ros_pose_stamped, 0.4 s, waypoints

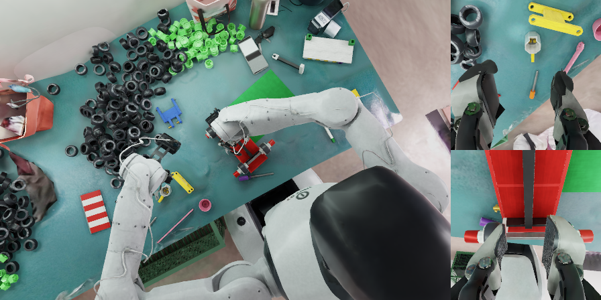R 348 46 119, -19 -6 -98, 23 -97 1, 35. L 372 340 256, 0 1 -100, -86 -50 0, 49. Camera 296 130 1265, 4 -2 -100, -48 -88 0
right_pose: {position: {x: 0.3476, y: 0.0459, z: 0.1194}, orientation: {x: 0.988, y: 0.115, z: -0.099, w: 0.017}}
right_gripper: {position: 0.0353}
left_pose: {position: {x: 0.3715, y: 0.3397, z: 0.2559}, orientation: {x: -0.867, y: 0.498, z: 0.004, w: 0.003}}
left_gripper: {position: 0.0490}

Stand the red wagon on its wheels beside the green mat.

right_pose: {position: {x: 0.3459, y: 0.0475, z: 0.1158}, orientation: {x: 0.988, y: 0.114, z: -0.101, w: 0.019}}
right_gripper: {position: 0.0360}
left_pose: {position: {x: 0.3717, y: 0.3396, z: 0.2561}, orientation: {x: -0.867, y: 0.498, z: 0.004, w: 0.003}}
left_gripper: {position: 0.0496}
